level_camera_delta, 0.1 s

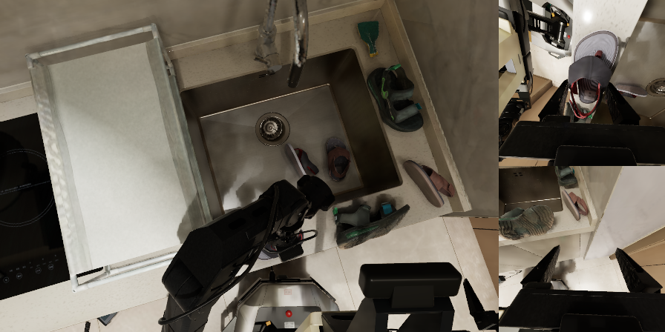R 527 707 -145, -1 53 85, 100 -3 3, 95. L 95 777 -60, 4 96 -29, -35 29 89, 59. Camera 1054, 3 99 15, 100 -3 0

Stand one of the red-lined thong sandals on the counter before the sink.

L498510500500499500460
